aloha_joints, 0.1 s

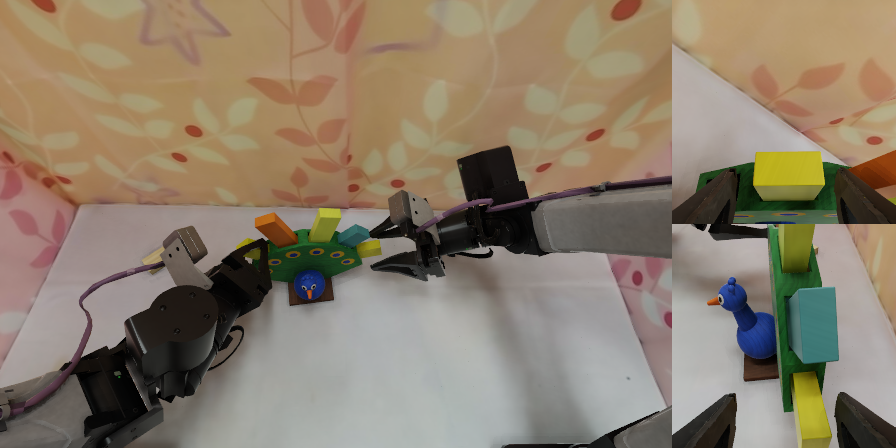R joints 17 105 47 -1 -61 -55, 291 -66 100, -2 91 -41, 100 2 0, 50. L joints -51 77 13 40 -33 -63, 271 124 126, 91 -25 -34, 8 -70 71, 49. Camera 53 3 574, 52 -1 -86, -1 -100 0
[-0.884, 1.338, 0.218, 0.699, -0.573, -1.097, 0.55, 0.304, 1.831, 0.819, -0.010, -1.061, -0.961, 0.55]

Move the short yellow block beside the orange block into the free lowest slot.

[-0.884, 1.338, 0.218, 0.699, -0.573, -1.097, 0.11, 0.304, 1.831, 0.819, -0.010, -1.061, -0.961, 0.56]
